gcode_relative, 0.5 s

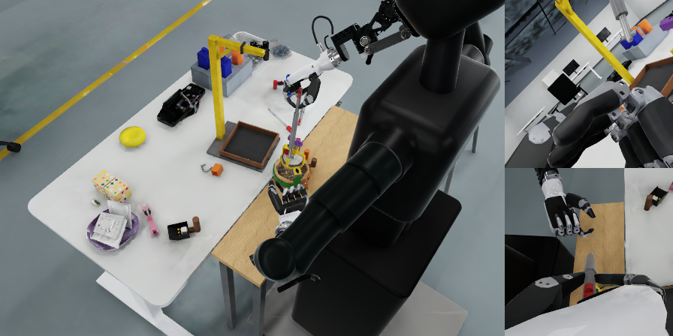R 308 31 329, -26 65 -71, 97 16 -20, 9, tips -15 129 190, -17 167 199, -26 128 150, -48 134 143, -69 139 137. L 261 187 182, 97 -22 7, -11 -70 -70, 25, tips 57 133 191, 60 181 201, 60 135 146, 80 139 136, 101 145 128. Camera -145 775 1143, 40 -48 -78, -77 -64 0

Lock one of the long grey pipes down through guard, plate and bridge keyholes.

T1 G91 G1 X-22.7 Y0.5 Z-5.1 A-2.5 B-5.6 C15.5 S0.0
T2 G91 G1 X0.0 Y0.0 Z0.0 A0.0 B0.0 C0.0 S29.9
